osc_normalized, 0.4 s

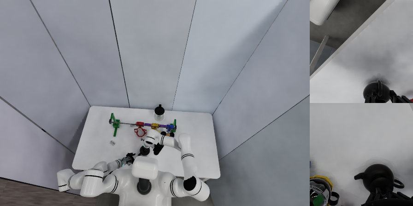R 313 34 93, 10 15 -98, -85 53 -1, 12. L 248 104 66, 48 -51 -71, 74 68 1, 26. Camera -103 -35 1409, 54 1 -84, 6 -100 3

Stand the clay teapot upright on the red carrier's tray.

[0.001, 0.004, -0.053, 0.000, 0.000, 0.000, 1.00, -0.001, -0.005, 0.003, 0.000, 0.000, 0.000, 0.10]
